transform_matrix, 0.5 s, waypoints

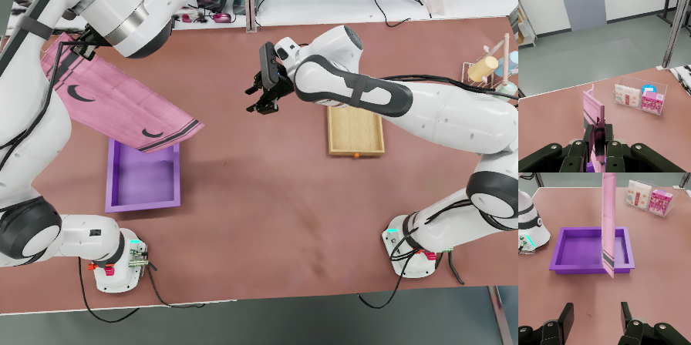R 372 26 384, -1 73 -68, 100 4 2, 55. L 391 413 627, 11 81 -58, 97 -20 -10, 13. Camera -152 11 1258, 32 0 -95, -5 -100 -1
right matrix: -0.042 0.999 -0.011 0.372 0.679 0.036 0.733 0.026 0.733 0.023 -0.680 0.384; gripper: 0.055
left matrix: 0.194 0.975 0.112 0.391 0.553 -0.203 0.808 0.413 0.810 -0.095 -0.578 0.627; gripper: 0.013

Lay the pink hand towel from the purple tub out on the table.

right matrix: 0.025 0.999 0.030 0.382 0.668 -0.039 0.743 0.102 0.744 0.001 -0.669 0.368; gripper: 0.056
left matrix: 0.069 0.993 0.093 0.399 0.586 -0.116 0.802 0.433 0.807 0.000 -0.590 0.676; gripper: 0.000
